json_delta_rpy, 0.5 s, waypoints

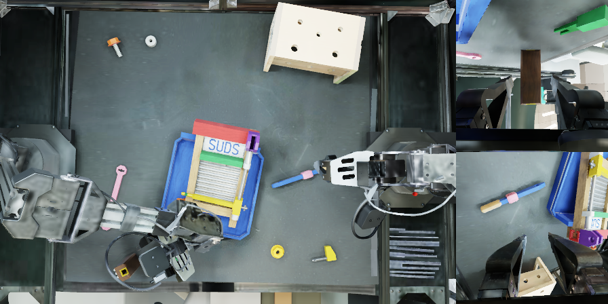R 5 -225 158, 1 38 -92, -8 92 38, 32. L -225 179 62, -42 76 -50, -88 -48 1, 52. Camera -4 -1 859, 5 -2 -100, 1 -100 2

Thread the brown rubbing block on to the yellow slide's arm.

{"right": {"position": {"x": -0.1, "y": 0.0, "z": 0.0}, "rotation": {"roll": 0.0, "pitch": 0.0, "yaw": 0.1}, "grip": 0.52}, "left": {"position": {"x": -22.3, "y": 43.0, "z": -27.1}, "rotation": {"roll": 0.8, "pitch": -0.1, "yaw": 0.1}, "grip": 0.88}}
